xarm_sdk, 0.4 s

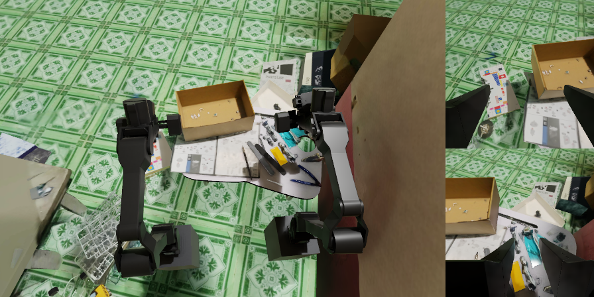R 353 -237 264, 73 5 -69, 9 -100 2, 28. L 353 235 292, 77 2 -63, 0 -100 -2, 86. Camera -119 43 971, 46 -3 -89, -8 -100 -1
right.set_servo_cartesian([352.5, -236.7, 263.6, 178.2, -46.7, 6.5])
right.set_gripper_position(279)
left.set_servo_cartesian([352.5, 235.5, 292.2, -178.0, -50.6, -1.3])
left.set_gripper_position(850)

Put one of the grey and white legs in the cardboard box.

right.set_servo_cartesian([332.3, -252.4, 133.8, 179.0, -21.3, 31.7])
right.set_gripper_position(305)
